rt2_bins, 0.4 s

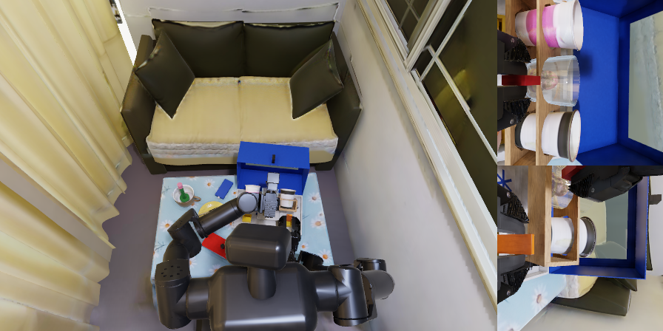R 405 -178 82, 95 -16 -26, -16 -99 1, 25. L 465 -86 144, 47 -8 -88, -16 -99 1, 12. Camera -143 45 1392, 54 -3 -84, -5 -100 1

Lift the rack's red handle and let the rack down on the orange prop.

0 128 128 119 128 128 128 223 128 128 128 128 128 128 255
